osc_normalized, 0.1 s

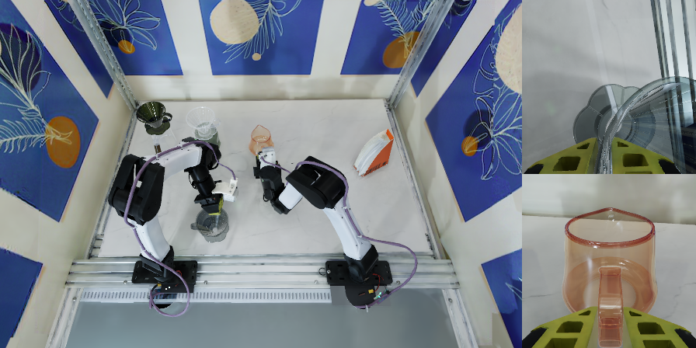R 427 -9 53, 98 15 -15, 15 -99 1, 13. L 183 145 73, -46 -29 -84, -89 16 43, 7. Camera -207 -15 950, 52 2 -85, 0 -100 -2

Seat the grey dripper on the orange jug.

[0.000, 0.000, 0.000, 0.000, 0.000, 0.000, 1.00, 0.013, -0.008, 0.037, -0.002, -0.020, 0.000, 1.00]
